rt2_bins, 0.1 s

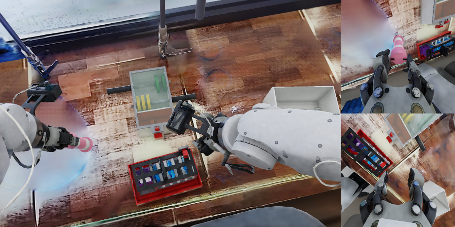R 410 -89 181, 39 28 -88, 77 -62 14, 55. L 458 245 191, 15 -22 -96, -29 -94 17, 41. Camera 188 38 898, 37 -8 -92, -21 -98 0

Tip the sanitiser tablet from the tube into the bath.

0 131 126 129 132 123 141 136 128 117 130 124 126 125 255
